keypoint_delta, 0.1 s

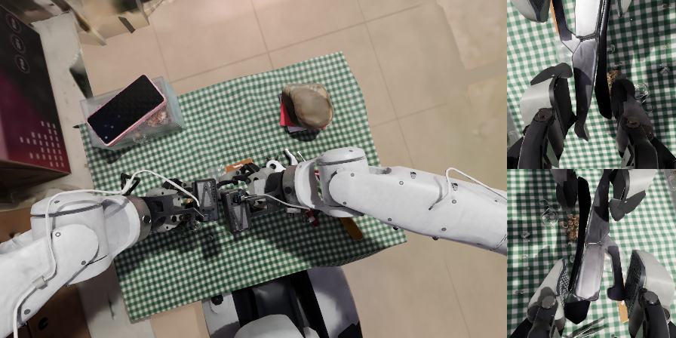R -59 555 -30, -84 53 -10, -19 -11 98, 53. L -124 550 -45, 46 88 12, 13 7 -99, 32. Camera 683, -1 100 3, 100 1 0

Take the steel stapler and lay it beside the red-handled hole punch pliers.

R500500500493496539508504461 L500500500499500505500500496
